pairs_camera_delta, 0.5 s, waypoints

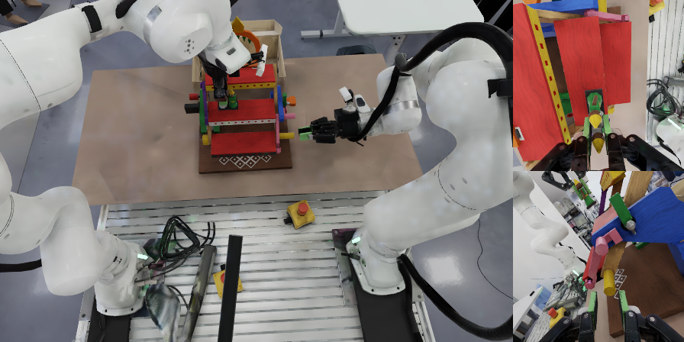R 146 -117 961, -98 16 9, -2 -57 82, 32. L -93 -202 840, 0 43 90, 4 90 -43, 16. Camera 939, -1 -43 -90

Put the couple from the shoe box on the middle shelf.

R: position x=+0 y=+0 z=+0 rotation rx=+0.0 ry=-0.1 rz=-0.1 grip=-1 | L: position x=+10 y=+1 z=+15 rotation rx=-0.2 ry=+0.0 rz=-0.4 grip=-16
